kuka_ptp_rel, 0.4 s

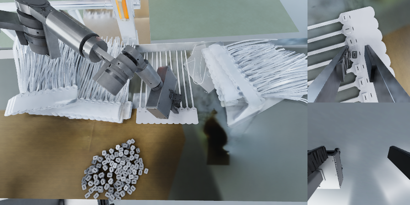R joints 121 -61 -71 -103 10 140 -7, 416 -525 110, 1 0 -100, 0 -100 0, 96. L joints 26 73 -8 -54 -53 54 -26, 708 171 32, 41 -28 -87, -57 -82 0, 22. Camera 555 -1 556, 13 40 -91, 94 -33 -1

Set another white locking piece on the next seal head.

L: PTP_REL {A1 -0.45, A2 5.39, A3 9.84, A4 -9.18, A5 5.55, A6 3.23, A7 -18.28}
L: GRIP(22.0)
